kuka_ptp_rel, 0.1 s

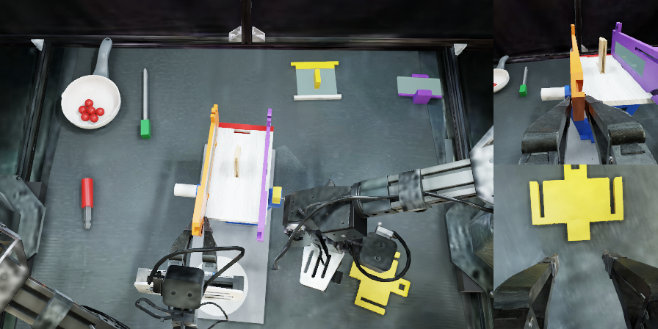R joints 1 19 21 11 77 -162, -45 -180 39, -17 -46 -87, -94 35 -1, 46. L joints -30 34 1 67 106 -130, -16 60 171, 99 -7 -15, -7 -100 0, 10. Camera -173 -23 868, 35 2 -94, 2 -100 -1

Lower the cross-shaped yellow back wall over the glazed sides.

R: PTP_REL {A1 0.03, A2 0.04, A3 -0.16, A4 0.02, A5 0.07, A6 0.08}
R: GRIP(45.1)
L: GRIP(0.0)
